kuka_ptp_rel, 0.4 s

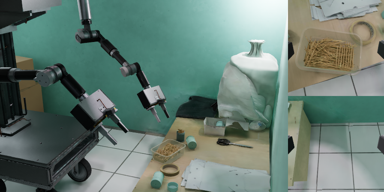R joints 109 -76 -88 -78 17 50 -5, 701 -424 394, 73 0 -68, -1 -100 -1, 82. L joints -100 -97 122 -56 13 31 -28, 680 167 210, 57 -24 -78, -26 -96 11, 82. Torso joints 492. Base. Camera 1122 -1363 906, -31 89 -34, 94 33 0

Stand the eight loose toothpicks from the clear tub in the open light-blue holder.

R: GRIP(81.1)
L: PTP_REL {A1 -8.43, A2 -3.75, A3 8.39, A4 19.65, A5 -0.09, A6 -6.06, A7 -4.76}
